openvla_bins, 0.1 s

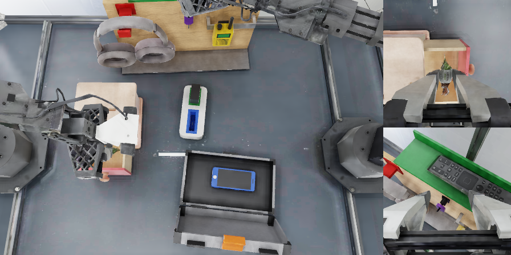R 8 -303 607, -43 -45 79, 81 -58 11, 54. L -194 51 666, 17 32 93, 0 95 -33, 18. Camera 792, 1 -30 -96

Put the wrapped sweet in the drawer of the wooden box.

127 133 133 132 127 143 194 123 127 128 130 128 128 16
